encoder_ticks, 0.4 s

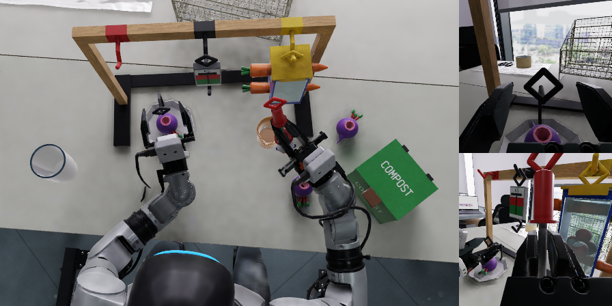R joints -18 -38 -1 -15 42 3 30, 331 -105 208, 69 69 24, 69 -72 8, 8. L joints -30 17 -40 12 -15 -13 63, 369 122 101, 93 33 17, 33 -94 -1, 66. Camera 86 -43 927, 24 2 -97, 10 -100 0
1845,1621,2039,1876,2526,2079,2393,8,1704,2241,1592,2181,1879,1899,2765,66

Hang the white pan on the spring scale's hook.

1845,1621,2039,1876,2526,2079,2393,0,1697,2239,1596,2193,1877,1888,2766,10
